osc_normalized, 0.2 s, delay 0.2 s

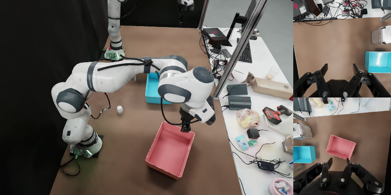R 574 -571 472, -1 5 -100, -3 -100 -5, 55. L 618 498 425, 4 1 -100, -1 -100 -1, 88. Camera 431 -981 1180, -5 62 -78, 100 8 0

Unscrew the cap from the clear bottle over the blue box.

[-0.144, 0.301, -0.119, -0.006, -0.003, -0.025, -0.14, -0.074, -0.176, -0.094, -0.076, -0.075, -0.192, -1.00]
